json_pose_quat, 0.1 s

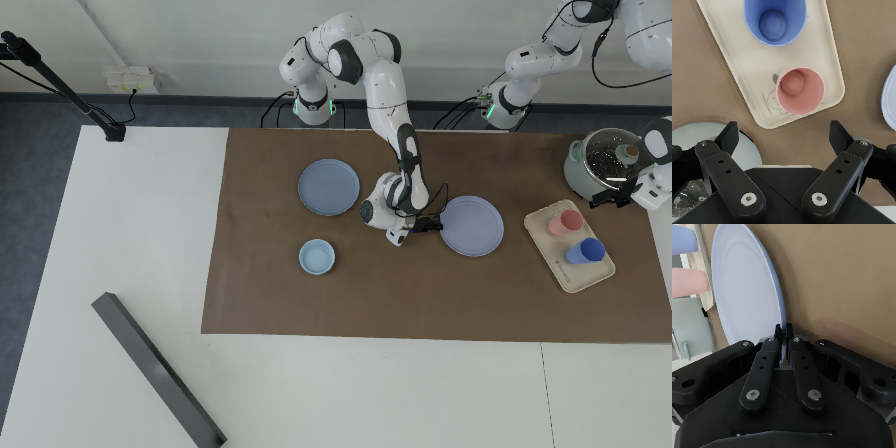R 556 65 19, -5 81 -59, 4 -59 -81, 7. L 533 526 209, 1 -10 -100, 7 -99 10, 88. Camera 953 -294 1300, -30 -1 -95, -2 100 0
{"right": {"position": [0.556, 0.065, 0.019], "rotation": [0.453, -0.891, -0.031, 0.014], "gripper": 0.007}, "left": {"position": [0.533, 0.526, 0.209], "rotation": [0.048, 0.998, 0.034, 0.001], "gripper": 0.088}}

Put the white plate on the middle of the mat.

{"right": {"position": [0.553, 0.064, 0.018], "rotation": [0.452, -0.891, -0.031, 0.016], "gripper": 0.000}}
